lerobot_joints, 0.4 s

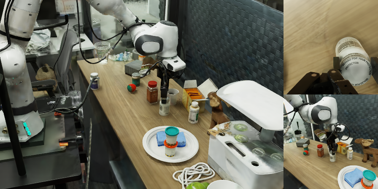R joints 7 24 -10 -115 5 139 14, 606 -33 80, 0 -1 -100, 36 93 0, 40. Camera 229 -1097 745, 22 84 -50, 97 -24 1
{"j1.pos": 6.7, "j2.pos": 24.2, "j3.pos": -10.2, "j4.pos": -115.0, "j5.pos": 5.1, "j6.pos": 138.8, "j7.pos": 14.1, "grip.pos": 48}

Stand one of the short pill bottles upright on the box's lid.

{"j1.pos": 6.6, "j2.pos": 22.5, "j3.pos": -10.3, "j4.pos": -114.0, "j5.pos": 5.0, "j6.pos": 135.8, "j7.pos": 13.9, "grip.pos": 24}
